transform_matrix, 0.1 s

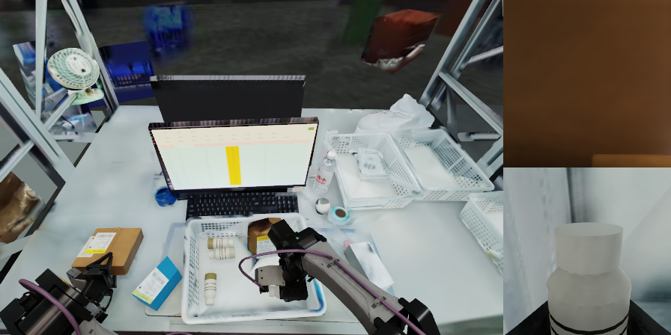R 173 -108 119, -10 8 -99, 99 0 -10, 38. L 287 456 58, 96 -1 -29, 29 -2 96, 47. Camera -55 -6 880, 68 0 -73, -1 -100 0
right matrix: 0.010 0.995 -0.104 0.173 0.997 -0.002 0.081 -0.108 0.080 -0.104 -0.991 0.119; gripper: 0.038
left matrix: 0.018 0.294 0.956 0.287 1.000 -0.016 -0.014 0.456 0.011 0.956 -0.294 0.058; gripper: 0.047

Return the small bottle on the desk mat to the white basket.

right matrix: -0.006 0.994 -0.111 0.173 0.994 0.018 0.109 -0.103 0.110 -0.109 -0.988 0.077; gripper: 0.032
left matrix: 0.047 0.297 0.954 0.287 0.999 0.003 -0.050 0.447 -0.018 0.955 -0.297 0.056; gripper: 0.040
